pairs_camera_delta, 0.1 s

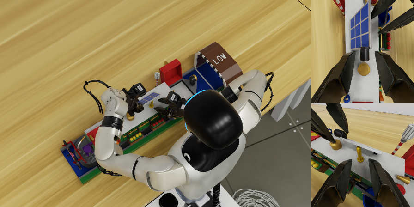R 12 5 1606, -82 -14 55, 42 -81 42, 29. L -56 6 1580, 43 14 89, 57 72 -39, 32. Camera 1554, 0 -47 -88

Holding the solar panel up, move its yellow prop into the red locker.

R: position x=-8 y=-1 z=+4 rotation rx=-0.2 ry=-0.3 rz=+0.0 grip=-1 | L: position x=+0 y=+0 z=+0 rotation rx=+0.0 ry=+0.0 rz=+0.0 grip=+1
